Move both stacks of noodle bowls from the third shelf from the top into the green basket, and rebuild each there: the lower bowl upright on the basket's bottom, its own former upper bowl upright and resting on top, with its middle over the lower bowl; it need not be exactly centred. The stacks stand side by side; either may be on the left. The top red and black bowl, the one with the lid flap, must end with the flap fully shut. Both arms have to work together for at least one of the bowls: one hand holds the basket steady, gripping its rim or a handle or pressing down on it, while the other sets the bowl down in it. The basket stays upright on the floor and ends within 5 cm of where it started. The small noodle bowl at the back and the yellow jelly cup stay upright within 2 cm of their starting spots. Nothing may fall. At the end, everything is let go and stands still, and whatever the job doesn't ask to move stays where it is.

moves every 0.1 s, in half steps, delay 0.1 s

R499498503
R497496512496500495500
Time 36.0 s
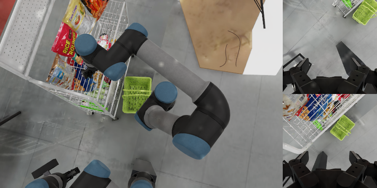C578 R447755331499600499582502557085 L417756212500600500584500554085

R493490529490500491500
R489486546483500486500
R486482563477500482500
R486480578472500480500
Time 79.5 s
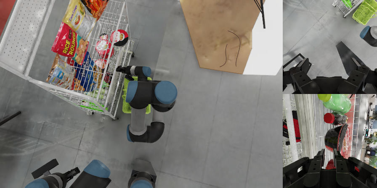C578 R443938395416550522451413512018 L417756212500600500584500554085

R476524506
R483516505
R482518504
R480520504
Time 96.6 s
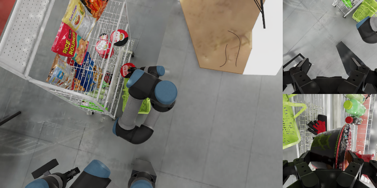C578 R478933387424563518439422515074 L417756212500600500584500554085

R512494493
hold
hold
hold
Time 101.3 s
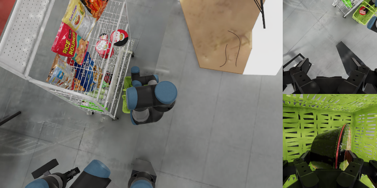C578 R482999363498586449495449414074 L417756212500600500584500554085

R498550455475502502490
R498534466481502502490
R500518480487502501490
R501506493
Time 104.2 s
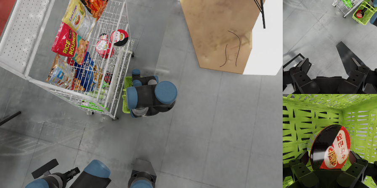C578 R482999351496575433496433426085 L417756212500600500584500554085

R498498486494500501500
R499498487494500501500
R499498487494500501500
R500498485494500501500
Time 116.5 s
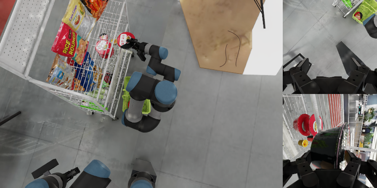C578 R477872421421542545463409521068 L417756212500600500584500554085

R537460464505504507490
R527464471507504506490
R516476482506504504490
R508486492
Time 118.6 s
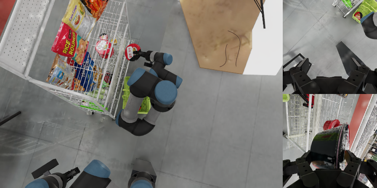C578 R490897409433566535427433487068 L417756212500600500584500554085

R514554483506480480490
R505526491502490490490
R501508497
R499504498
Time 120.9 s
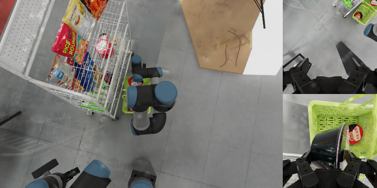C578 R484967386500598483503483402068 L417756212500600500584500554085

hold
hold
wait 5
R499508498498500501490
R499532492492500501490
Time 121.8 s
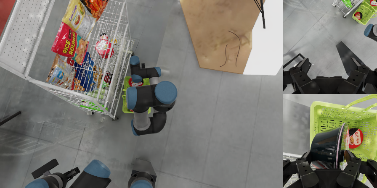C578 R484968386501598482503482402068 L417756212500600500584500554085

R498566481481502502490
R498596470472506501490
R499614457464508503490
R498624444460510502490
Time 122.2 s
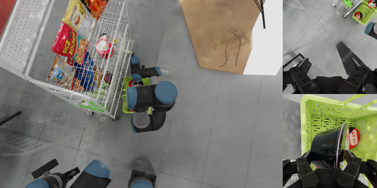C578 R483985379499593465501465407068 L417756212500600500584500554085

R496626432456510504490
R495620424453512503490
R496606417451512504490
R496590415452514501490
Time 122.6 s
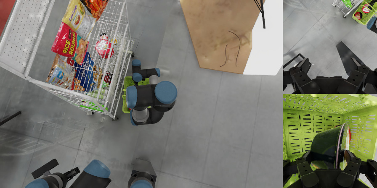C578 R483999367495581442497441419068 L417756212500600500584500554085

R495572417457512501490
R493554424461512502490
R494538435466510502490
R496524450474508500490
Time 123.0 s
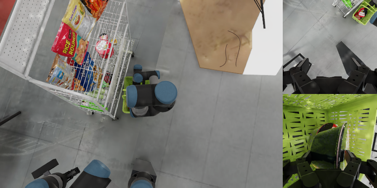C578 R481999352489563423492423437068 L417756212500600500584500554085

R498512470485506500490
R500504489494504501490
hold
hold
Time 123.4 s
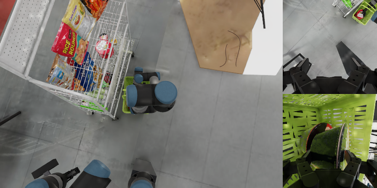C578 R481999348488558419491419443068 L417756212500600500584500554085

hold
hold
R499496494500500500517
R498492486499500498517
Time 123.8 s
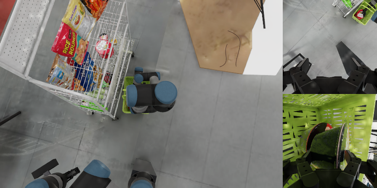C578 R481999348487558419491418443068 L417756212500600500584500554085

R501490493502500499517
R502488504506500498507
R504486514508500499500
R505484511508500499500
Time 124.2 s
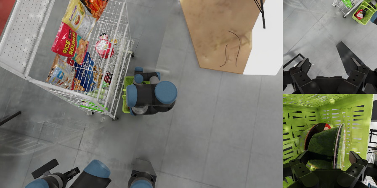C578 R481999349488560421490420440085 L417756212500600500584500554085

R505484511508500499500
R505484511508500499500
R506484513508500499500
R505484511506500499500
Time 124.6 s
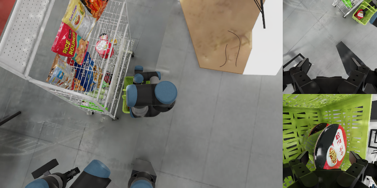C578 R482999352488564425490424436085 L417756212500600500584500554085

R503490497
R500496485504498498500
R499502477
R498502479
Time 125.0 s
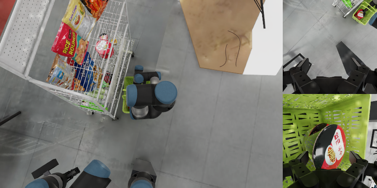C578 R482999351489567426490425434085 L417756212500600500584500554085

R498502481
R498500481502500499500
R498500481
R497500484
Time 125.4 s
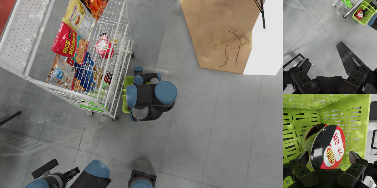C578 R482999348489567427489426434085 L417756212500600500584500554085

R498500486
R498500486
R498500486502500499500
R497500488
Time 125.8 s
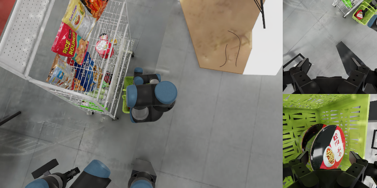C578 R482999347489567427489426434085 L417756212500600500584500554085

R498500490
R498500490
R500500489
R500500489
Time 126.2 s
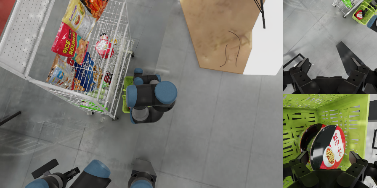C578 R481999346489568427489426433085 L417756212500600500584500554085

R500502489503500501500
R498502490
R498500490
R498500490
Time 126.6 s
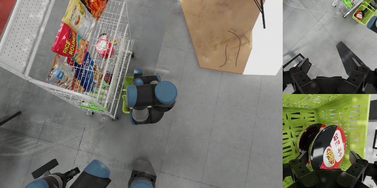C578 R481999345488568428489427433085 L417756212500600500584500554085

R500500489
R500500489
R500500489
R499500492
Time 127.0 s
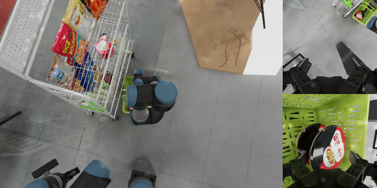C578 R481999344488568428489427432085 L417756212500600500584500554085

R499500494
R498500496
R500500496
R500500496
R500500496
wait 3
R500482530504498498500
R504434605508500499500
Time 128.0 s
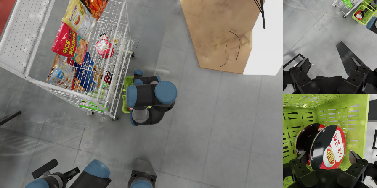C578 R481999344488569428489427432085 L417756212500600500584500554085

R514370688512500497500
R523324728514500498500
R529318708514500498500
R525364642513500499500
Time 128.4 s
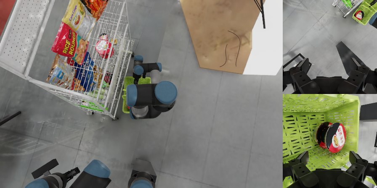C578 R484984379490574434488433427085 L417756212500600500584500554085

R514432568506500499500
R504482520
R502498506
R502498504
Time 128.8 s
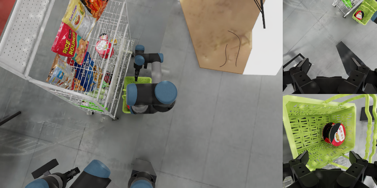C578 R486976387490576436488435425085 L417756212500600500584500554085

R502500504
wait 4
R501498502500502500500
R499498503501508497500
R497496503502516495500
R495496504502524490500
R493494505502532488500
R492492508503540486500
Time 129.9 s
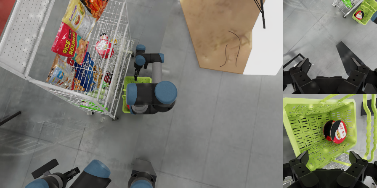C578 R485975388485578439475437426085 L417756212500600500584500554085

R492488508503546486500
R491486508502552484500
R491482508500558485500
R490480513498562486500
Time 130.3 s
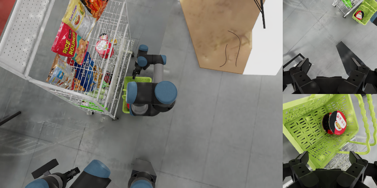C578 R484972391475580446447442438085 L417756212500600500584500554085

R491476515496564486500
R489474516494566487500
R490470517494568487500
R490466517493570488500
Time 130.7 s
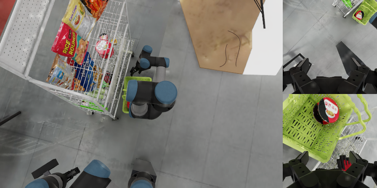C578 R482967394461582457422446468085 L417756212500600500584500554085

R491462519489570490500
R493460518488568492500
R494458520488566497500
R495458519486564497500
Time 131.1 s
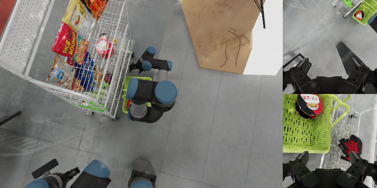C578 R481959399449582473414450512085 L417756212500600500584500554085

R495456519485562500500
R496458517485558500500
R498458516488554503500
R499460513488548503500
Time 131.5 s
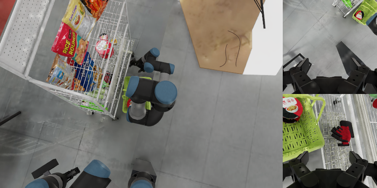C578 R480952402441579486425452546085 L417756212500600500584500554085

R498462512489542505500
R498468510489534505500
R499474507491528504500
R501480506493520503500
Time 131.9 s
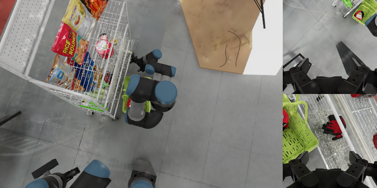C578 R480946404437577493437454563085 L417756212500600500584500554085

R499488503496512502500
R498494501
hold
hold
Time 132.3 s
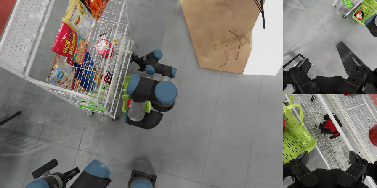C578 R480945405436577495441455566085 L417756212500600500584500554085

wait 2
R500498500498502501500
R497494503496508502500
R496488511493516505500
R493480518492524508500
R493474523489530509500
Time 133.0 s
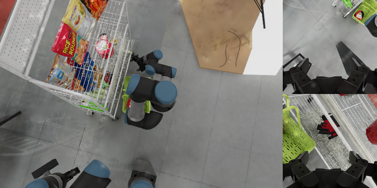C578 R479943406434575498448456573085 L417756212500600500584500554085

R490466526488536512500
R490460528485542515500
R489454531482544519500
R492450532478546520500
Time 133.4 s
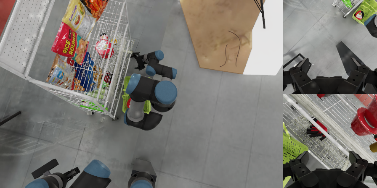C578 R477936411428569509472459587085 L417756212500600500584500554085

R493446534475546524500
R493442534474548526500
R494438531476546530500
R495436528474542531500
